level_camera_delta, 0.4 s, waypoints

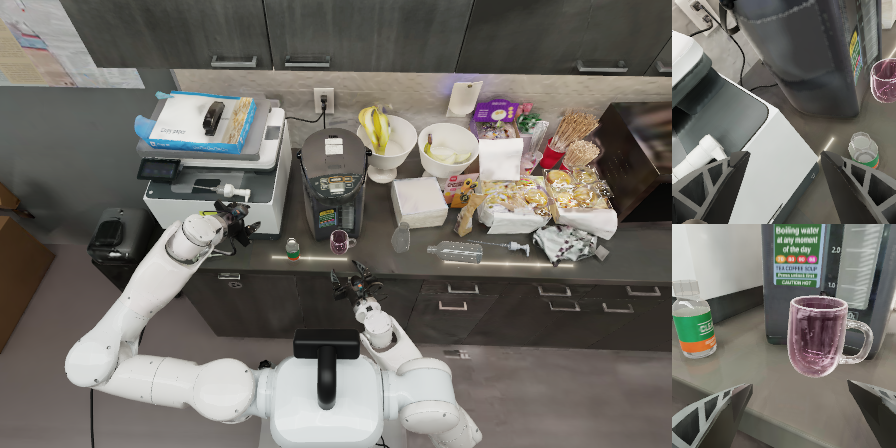R 18 1164 627, -37 22 90, 92 -5 39, 66. L -256 940 675, 38 61 69, 59 41 -70, 49. Camera 1209, -1 82 57, 100 1 0

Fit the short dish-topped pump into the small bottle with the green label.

R427503497501482503499 L384599494476512540499
